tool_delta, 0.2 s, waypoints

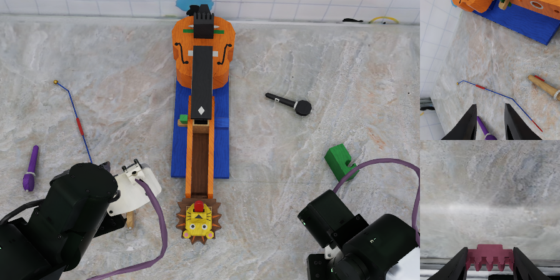R 215 774 136, 0 100 0, 100 0 1, 37. L -142 644 279, 12 61 78, 45 67 -59, 22. Camera 841, 2 88 47, 100 -2 0

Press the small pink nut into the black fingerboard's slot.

R506495497501507493463 L506510497490505499516
